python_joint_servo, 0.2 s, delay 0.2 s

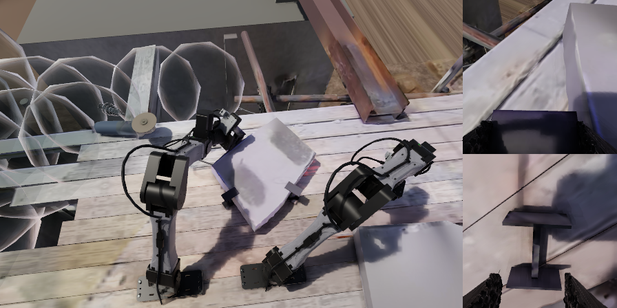R joints -62 125 109 -73 -1 -27, 203 -534 78, 1 0 -100, -57 -82 -1, 44. L joints -18 124 81 8 33 21, 504 -104 83, 47 -73 -50, -84 -55 2, 56. Camera -111 -38 932, 52 -4 -85, -10 -99 -2
right.servo_j([-1.085, 2.185, 1.900, -1.275, -0.009, -0.478])
right.gripper.move(0.044)
left.servo_j([-0.319, 2.170, 1.408, 0.134, 0.574, 0.362])
left.gripper.move(0.056)

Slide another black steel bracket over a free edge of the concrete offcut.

left.servo_j([-0.332, 2.124, 1.365, 0.138, 0.551, 0.351])
left.gripper.move(0.015)
